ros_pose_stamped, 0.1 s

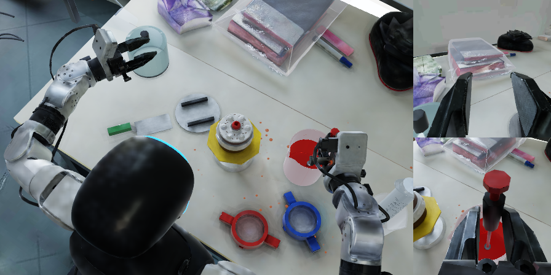R 354 -174 185, 77 49 -40, 51 -86 -7, 17. L 375 256 184, 85 -53 2, -53 -85 -4, 32. Camera -79 -151 927, 39 22 -89, 50 -87 0
right_pose: {position: {x: 0.3539, y: -0.1739, z: 0.1850}, orientation: {x: -0.810, y: -0.205, z: -0.521, w: 0.173}}
right_gripper: {position: 0.0166}
left_pose: {position: {x: 0.3751, y: 0.2558, z: 0.1836}, orientation: {x: 0.668, y: -0.206, z: 0.691, w: 0.185}}
left_gripper: {position: 0.0323}

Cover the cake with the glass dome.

right_pose: {position: {x: 0.3516, y: -0.1823, z: 0.1599}, orientation: {x: -0.796, y: -0.198, z: -0.546, w: 0.171}}
right_gripper: {position: 0.0000}
left_pose: {position: {x: 0.3780, y: 0.2992, z: 0.1443}, orientation: {x: 0.714, y: -0.185, z: 0.661, w: 0.137}}
left_gripper: {position: 0.0438}
